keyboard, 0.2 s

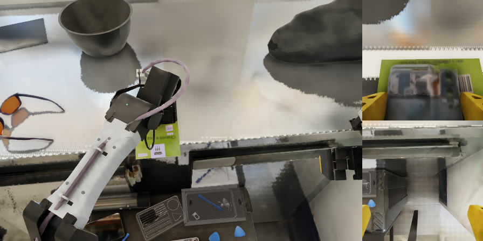R 361 542 286, -3 87 50, 100 0 6, 94. L -76 607 483, -6 73 68, 100 1 8, 67. Camera 865, 0 81 59, 100 0 0

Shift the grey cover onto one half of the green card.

L> f1 x2
